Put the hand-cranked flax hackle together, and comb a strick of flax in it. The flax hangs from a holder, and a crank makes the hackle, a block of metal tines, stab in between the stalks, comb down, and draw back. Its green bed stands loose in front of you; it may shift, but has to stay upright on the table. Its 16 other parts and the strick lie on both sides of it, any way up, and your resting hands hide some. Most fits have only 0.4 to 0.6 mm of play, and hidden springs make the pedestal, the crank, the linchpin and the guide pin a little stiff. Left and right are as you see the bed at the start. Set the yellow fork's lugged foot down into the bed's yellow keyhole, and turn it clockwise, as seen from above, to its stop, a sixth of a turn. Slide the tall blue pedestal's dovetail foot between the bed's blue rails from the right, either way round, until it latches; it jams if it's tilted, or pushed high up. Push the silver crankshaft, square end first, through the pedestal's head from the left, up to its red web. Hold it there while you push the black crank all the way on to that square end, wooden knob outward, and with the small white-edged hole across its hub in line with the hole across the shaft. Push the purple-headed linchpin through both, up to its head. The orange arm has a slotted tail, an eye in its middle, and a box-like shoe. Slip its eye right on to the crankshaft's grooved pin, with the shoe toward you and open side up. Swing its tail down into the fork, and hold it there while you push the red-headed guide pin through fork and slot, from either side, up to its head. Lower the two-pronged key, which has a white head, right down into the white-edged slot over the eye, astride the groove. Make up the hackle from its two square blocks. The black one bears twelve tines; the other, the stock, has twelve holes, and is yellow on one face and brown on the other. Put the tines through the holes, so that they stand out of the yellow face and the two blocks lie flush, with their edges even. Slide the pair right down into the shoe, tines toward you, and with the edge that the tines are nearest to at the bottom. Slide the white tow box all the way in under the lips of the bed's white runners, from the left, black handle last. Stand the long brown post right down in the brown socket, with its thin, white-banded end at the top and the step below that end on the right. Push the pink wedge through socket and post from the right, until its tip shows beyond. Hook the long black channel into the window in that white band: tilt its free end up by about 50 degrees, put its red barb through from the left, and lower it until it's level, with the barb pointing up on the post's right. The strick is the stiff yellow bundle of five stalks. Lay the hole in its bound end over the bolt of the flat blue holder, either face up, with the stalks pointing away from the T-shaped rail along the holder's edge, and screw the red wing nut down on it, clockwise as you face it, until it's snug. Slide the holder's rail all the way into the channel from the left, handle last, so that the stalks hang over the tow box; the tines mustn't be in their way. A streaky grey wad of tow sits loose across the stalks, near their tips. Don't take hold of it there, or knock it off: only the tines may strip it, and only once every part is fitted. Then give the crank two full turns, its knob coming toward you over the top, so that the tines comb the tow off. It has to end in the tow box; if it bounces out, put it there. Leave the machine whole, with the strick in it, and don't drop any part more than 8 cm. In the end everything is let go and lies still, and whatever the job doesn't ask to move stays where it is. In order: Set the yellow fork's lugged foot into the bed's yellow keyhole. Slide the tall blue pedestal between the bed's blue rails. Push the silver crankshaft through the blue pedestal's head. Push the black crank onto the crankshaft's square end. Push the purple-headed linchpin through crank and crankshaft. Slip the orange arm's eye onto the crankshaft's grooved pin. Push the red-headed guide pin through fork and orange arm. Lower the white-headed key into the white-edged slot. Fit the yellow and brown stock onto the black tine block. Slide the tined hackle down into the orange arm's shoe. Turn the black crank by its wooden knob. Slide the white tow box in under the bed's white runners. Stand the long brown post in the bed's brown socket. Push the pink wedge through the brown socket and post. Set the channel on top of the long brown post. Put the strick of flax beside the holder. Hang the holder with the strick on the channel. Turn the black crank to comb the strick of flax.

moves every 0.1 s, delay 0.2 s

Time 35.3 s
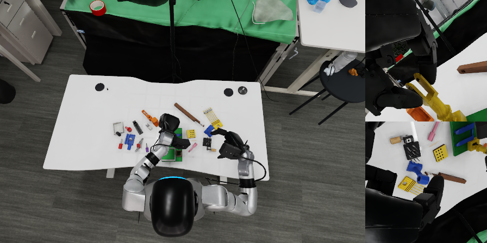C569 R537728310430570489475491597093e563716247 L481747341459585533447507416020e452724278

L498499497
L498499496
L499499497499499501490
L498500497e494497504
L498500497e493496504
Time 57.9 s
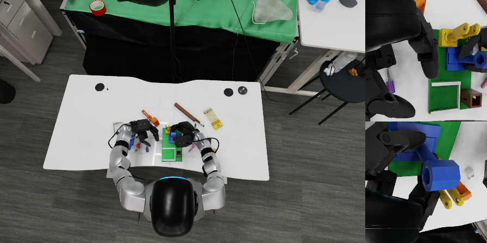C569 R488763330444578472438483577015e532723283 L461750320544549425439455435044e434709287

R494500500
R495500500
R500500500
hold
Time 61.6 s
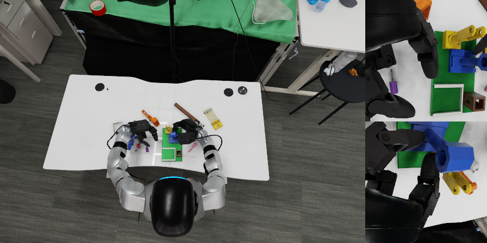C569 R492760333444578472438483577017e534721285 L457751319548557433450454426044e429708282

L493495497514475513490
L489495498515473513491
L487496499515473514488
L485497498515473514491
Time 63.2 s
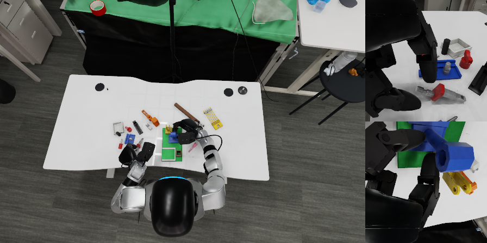C569 R492760333444578472438483577017e534721285 L439761311508593536574519435026e435727249

L495500496501498504500
L498500496
L498500496
L499501496
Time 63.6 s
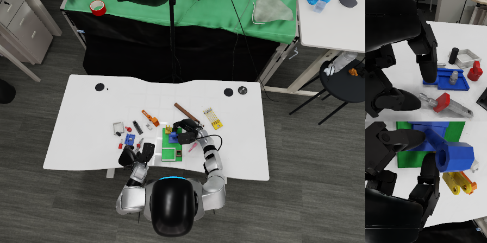C569 R492760333444578472438483577017e534721285 L437761311501592539576524440026e438728248

L500501497
hold
hold
hold
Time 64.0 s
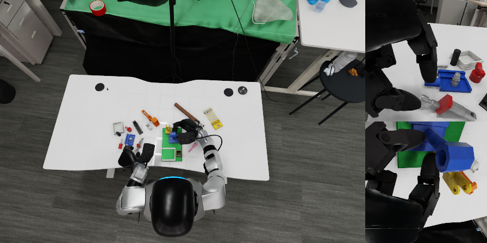C569 R492760333444578472438483577017e534721285 L436762310500592538576525440026e439728247

hold
L500507503
L501514506499501500500
L500517506
L500516506
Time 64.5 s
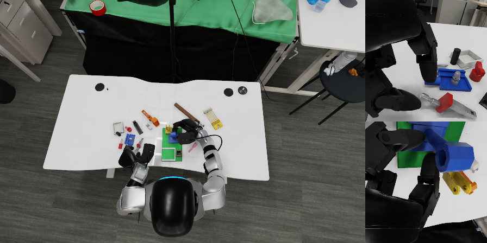C569 R492760333444578472438483577017e534721285 L436764311500592538576525440026e439728248

L500510503499500500476
L500505502500500500476
L500501501500500500486
L500500501500500500495
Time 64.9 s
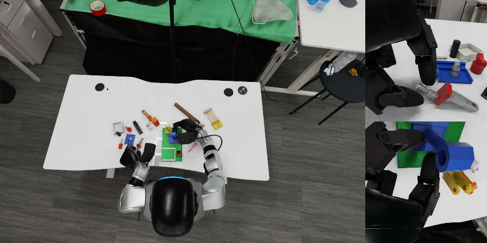C569 R492760333444578472438483577017e534721285 L436767312500593538576525440009e440729249

L500500501500500500495
L500500501500500500495
L500491501
L500482500
L500475500
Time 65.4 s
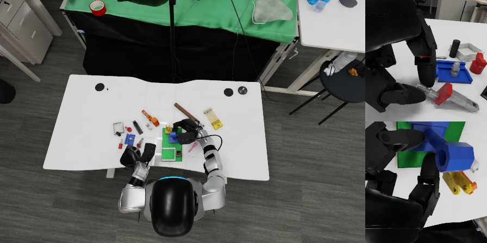C569 R492760333444578472438483577017e534721285 L437767312500593538576525440009e440729249

L498475500
L498484499
L498492500
L499497501
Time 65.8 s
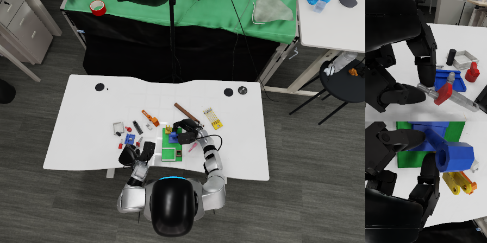C569 R492760333444578472438483577017e534721285 L437760312500593538576525439009e439729249

L498498501
L498498501
L499498500
hold
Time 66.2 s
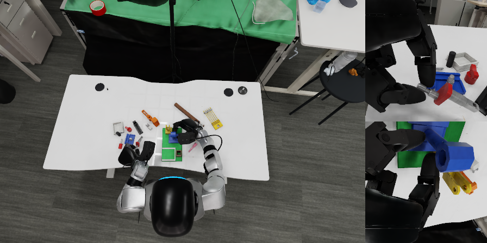C569 R492760333444578472438483577017e534721285 L437759312500593537576525440009e439728250

hold
hold
hold
R510487503
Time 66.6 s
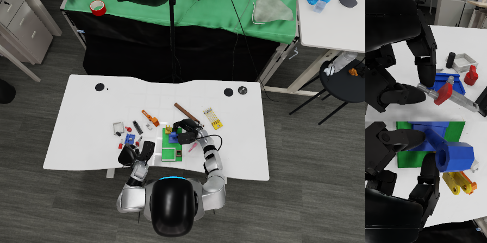C569 R492760333444578472438483577017e535721285 L437759312500593538576525440009e439728250

R520474506
R531467496499505501500
R536468484497509503500
R539466476497512504500 L507499505500510495495
R538463476497512504500 L514497510500521491495
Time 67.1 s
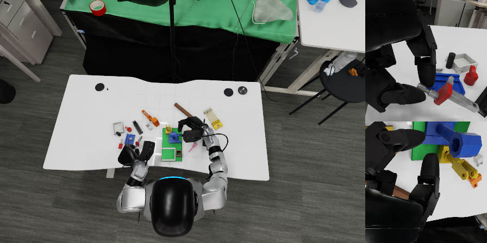C569 R503753331444578473442486581017e542723279 L437759312500593538576525440009e437728250

R540464475497512504500 L523495514500528487495
R541466474497512504500 L529496515500530484495
R542468474497513504500 L529495515500530483495
R543468473497513503500 L527495514499530484495
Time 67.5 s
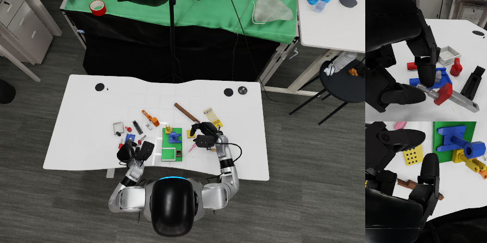C569 R517742322437575478455489589017e553724264 L441757316519592535558518421009e430723251

R540472476497512503500 L525495514499529485495
R536475479498511502500 L524495514500529485495
R529480484498509502500 L523495514500529485495
R526484486498508501500 L522494515500529485495
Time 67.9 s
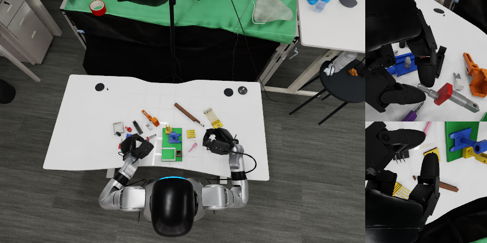C569 R531732313432571484468491594017e559721253 L449755321545586522528510405009e424718255

R517491491499505500500 L520493515500529485495
R510496495499503499500 L519493514500528485495
R505500498 L519495510500519489495
R504501498 L520496506500511493495
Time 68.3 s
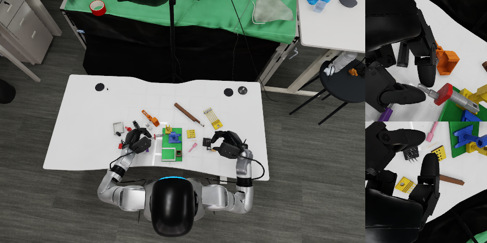C569 R536728310430570487473491596017e561719249 L457754326563578502493508401009e424716262

R504502498 L512497503500504496495
R504502498 L505496504
R504502498 L500495504
R503501499 L500495505
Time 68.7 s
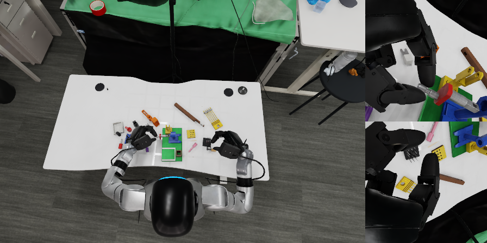C569 R537728310430570487474491596017e561719249 L462754327567574494484507402009e426717266

L499495505
L499495505
L499495504
L499496503
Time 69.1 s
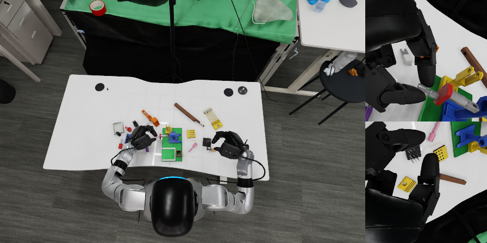C569 R537728310430571487474492596017e561719248 L462754327567574494483508402009e426717267

L500497502
hold
hold
hold
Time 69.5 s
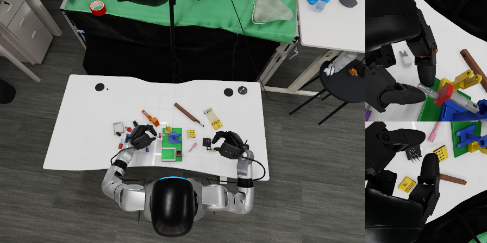C569 R537728310430571487474492596017e561719248 L462753328568573496484509402009e426717267

hold
hold
L500499501500499499495
hold
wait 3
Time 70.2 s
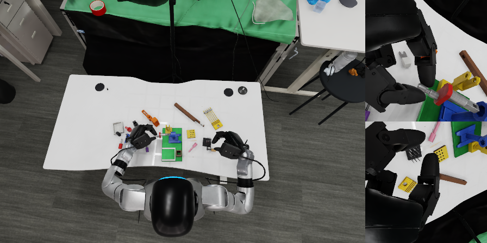C569 R537728310430571487474492596017e561719248 L462753328568573496485509402009e426717267

L503500500
L506500500500499500495
L507500500
L507501499
L508502498
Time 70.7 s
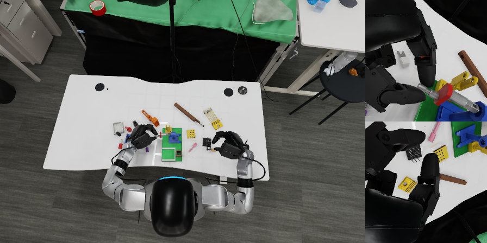C569 R537728310430571487474492596017e561719248 L464752329569572497486509401009e426718267

L508502499
L509501499
L508502499
L508501499
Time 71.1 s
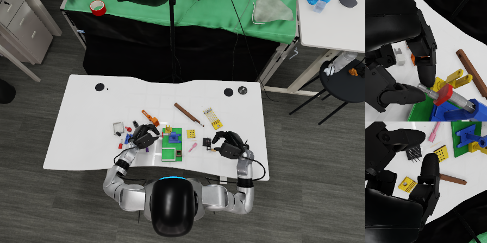C569 R537728310430571487474492596017e561719248 L466752328570572497487508401009e427718267

L508501499
L508501500
L508501500
L508501499
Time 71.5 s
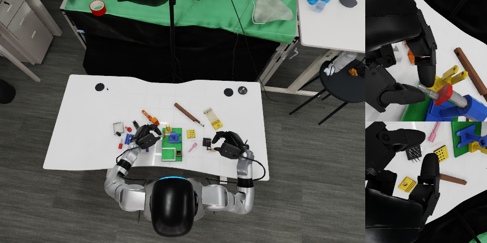C569 R537728310430571487474492596018e561719248 L469752328570572497487508401009e428719267

L508501499
L508501500
L508501500
L509501499
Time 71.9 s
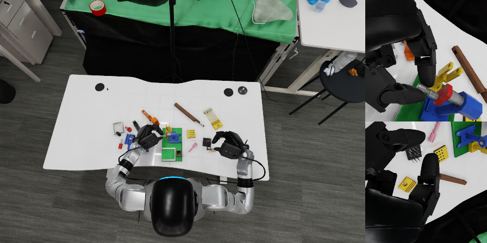C569 R537728310430571487474492596018e561719248 L471752328570572497487508401009e429720268

L508501499
L509501499
L509500500
L509500499
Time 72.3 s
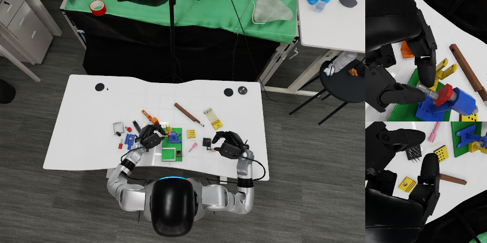C569 R537728310430571487474492596018e561719248 L474753328570572497487508401009e430720268

L505501499
L503501499
L502501500
L502501499
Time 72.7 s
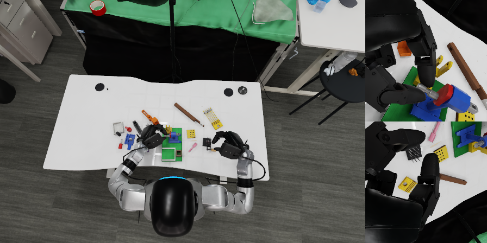C569 R537728310430571487474492596018e561719248 L476752328569572497487508401009e431721269

L502501499
L502501499
L502501499
hold
hold
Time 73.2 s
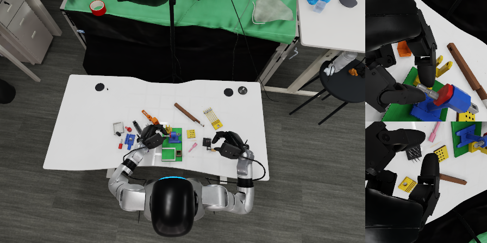C569 R537728310430571487474492596018e561719248 L476753329569573497487509401009e431721269

hold
L500500500
hold
hold
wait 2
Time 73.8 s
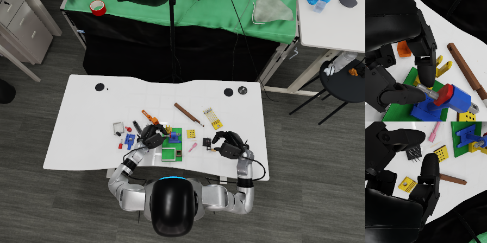C569 R537728310430571487474492596018e560719247 L476753329568573497486509401009e431721269

R500514500509505499505
R501528501518509498505
R501537502524511497507
R500539502526511495507
R499540501526511495507
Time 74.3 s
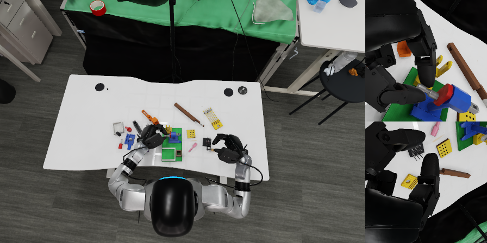C569 R539736310431572506485477596018e555723243 L476753329568573497486509401009e431721269

R497541500526510495507
R496539499525509496507
R495538498523508497507
R495532498520506498507
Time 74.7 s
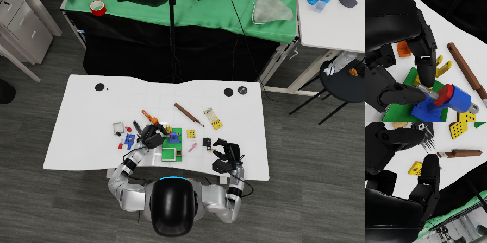C569 R540750311440569540498448586021e547728241 L476753329568573497486509401009e431721269

R494529497516505499506
R493519496508502500506
R493510495502500501505
R494502497501499501505
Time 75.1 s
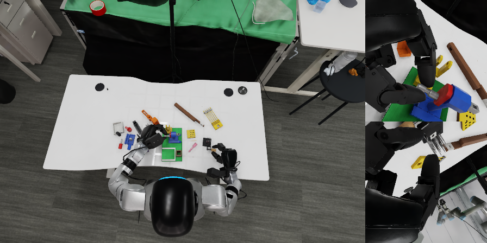C569 R540760311447561559502431573022e544730246 L476753329568573497486509401009e431721269

R494500499501499501505
R494501499500498501505
R494501499500498502505
R495501499500499502505
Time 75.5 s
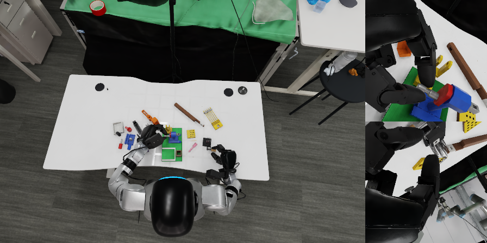C569 R540760311447560559502431572023e544730247 L476753329568573497486509401009e431721269

R498500500500500501505
R499499501500500500505
R499499501500500500505
R500500500500500500505
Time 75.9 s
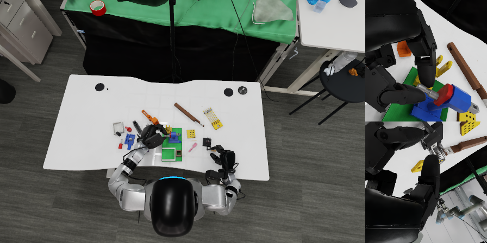C569 R539761310445560558502431572023e544730247 L476753329568573497486509401009e431721269

hold
hold
hold
R497504505
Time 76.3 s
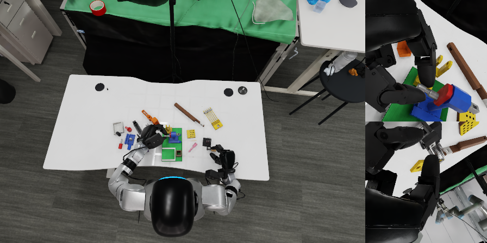C569 R539760311445560558502431572023e544730247 L476753329568573497486509401009e431721269

R493508511
R491511512
R491511509
R494508504500500500474
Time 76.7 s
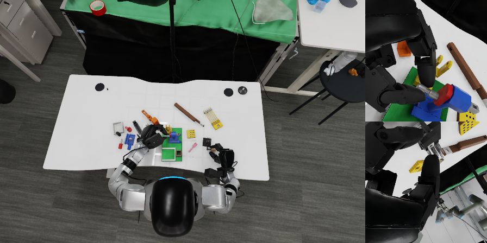C569 R537762313445559559502430572023e544730249 L476753329568573497486509401009e431721269

R496504502500500500474
R497502501500499500485
R498501501499499500487
R498501501499499499487
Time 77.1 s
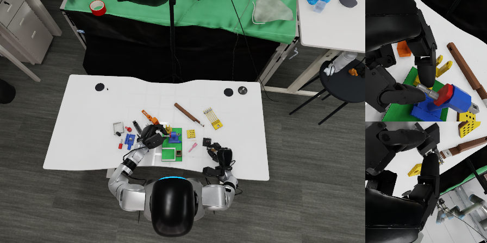C569 R536764314446559560503430572017e544731252 L476753329568573497486509401009e431721269

R498501500499499499487
R499492500
R500482500
R501475501
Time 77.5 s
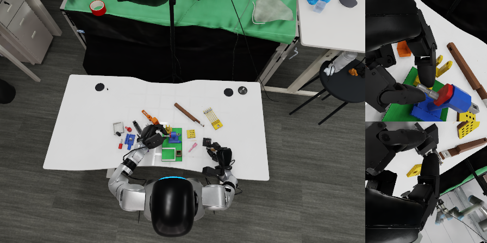C569 R535764314445560558501431573017e543731250 L476753329568573497486509401009e431721269

R503470504503501500490
R503479504503501500490
R502487503
R502494502
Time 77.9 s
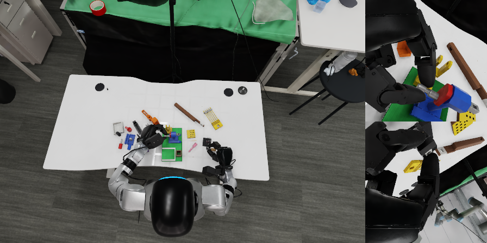C569 R535757314445561557501432573017e541731246 L476753329568573497486509401009e431721269

R502496501
R502497501
R502497501
R501497501
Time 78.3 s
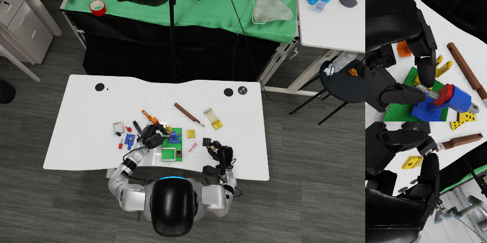C569 R535756314445561558501432573017e541731245 L476753329568573497486509401009e431721269

R501497500
R500498500
hold
hold
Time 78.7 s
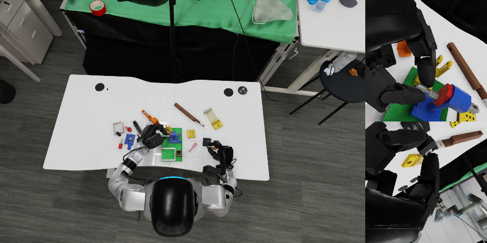C569 R536755315446560559502431572017e541731245 L476753329568573497486509401009e431721269

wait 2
R509491490
R517482481
R514469481499498502490
R506462487498497504490
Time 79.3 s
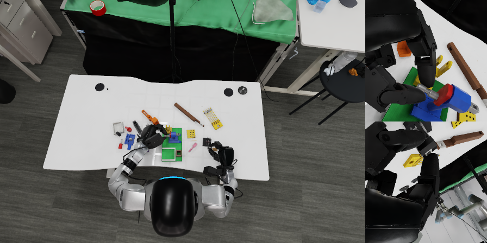C569 R538754311446561558502432574017e541730242 L476753329568573497486509401009e431721269

R490469503496496505490
R477480516494495506490
R472490521493495506490
R469495521493495505490
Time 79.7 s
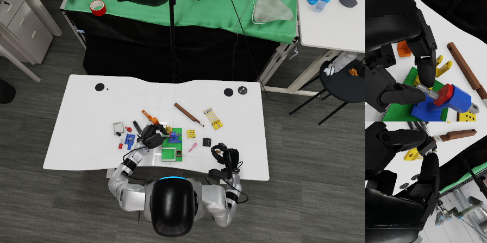C569 R537744310440561552502436577017e541729237 L476753329568573497486509401009e431721269

R468497522493496505490
R468498521493496504490
R468501521492495503490
R466502522492494503490
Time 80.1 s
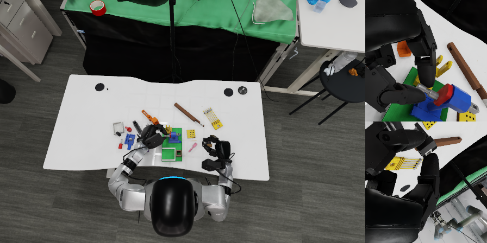C569 R526742318433560544503443582017e537731242 L476753329568573497486509401009e431721269

R467502521493495503490
R470509517495496502490
R473514513497498501490
R476515511498498500490
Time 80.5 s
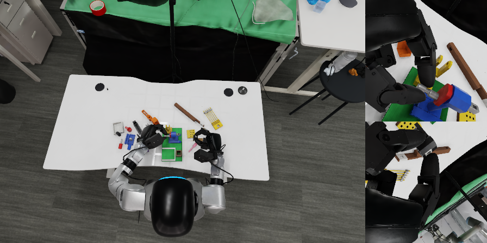C569 R515743325428560536502450586017e533733249 L476753329568573497486509401009e431721269

R480511509
R483508507
R484506505
R485505504
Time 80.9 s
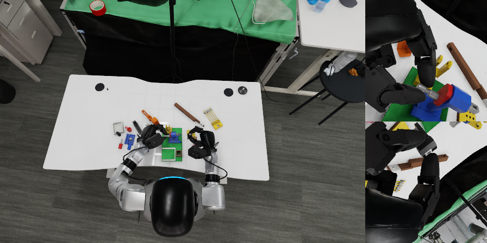C569 R510747328428560535502452588017e531734253 L476753329568573497486509401009e431721269

R487503504
R490501503
R489499502
R487497502502498499490
